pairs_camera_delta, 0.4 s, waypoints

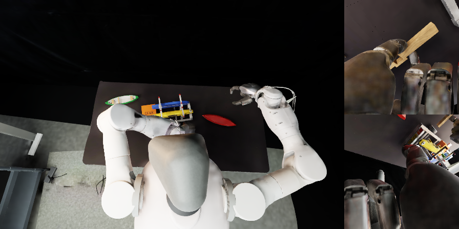R 359 -96 1028, -37 36 86, 5 93 -36, 52, tips -48 -67 196, -45 -131 200, -20 -80 98, 0 -81 92, 18 -88 81. L 93 116 1123, -5 -2 100, 99 -12 4, 11, tips -38 86 187, -37 110 193, -16 79 100, 3 80 94, 21 85 83. Camera 1156, 0 -34 -94

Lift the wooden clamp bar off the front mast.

R: position x=+0 y=+0 z=+0 grip=+3 thumb thumb_x=+0 thumb_y=-1 thumb_z=+0 index index_x=+0 index_y=+1 index_z=+0 | L: position x=+14 y=+21 z=+39 rotation rx=-1.1 ry=-0.1 rz=-1.6 grip=-11 middle middle_x=+0 middle_y=+0 middle_z=+0
